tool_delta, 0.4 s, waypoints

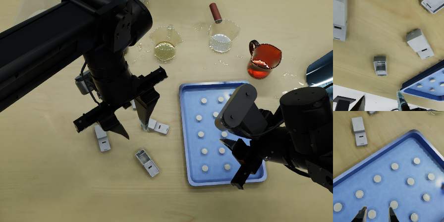R 137 648 233, -56 73 39, 57 0 82, 21. L -28 635 238, 26 89 -36, 81 0 59, 33. Camera 711, 4 92 40, 100 -4 0

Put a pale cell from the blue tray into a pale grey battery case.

R500500500500500500499 L495499500501496498499
